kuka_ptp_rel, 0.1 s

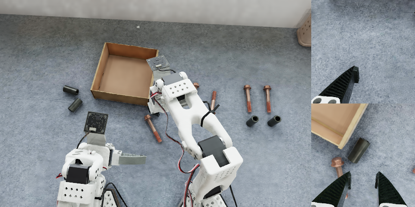R joints -25 12 4 70 -90, 208 -35 50, 7 2 -100, 35 -93 0, 22. L joints 2 -105 91 74 -89, 120 98 35, 50 -4 -86, -11 -99 -1, 114. Camera -6 -1 562, 41 -1 -91, 3 -100 2

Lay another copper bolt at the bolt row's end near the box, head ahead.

R: PTP_REL {A1 -2.33, A2 -1.88, A3 3.13, A4 -1.96, A5 -0.17}
R: GRIP(22.9)
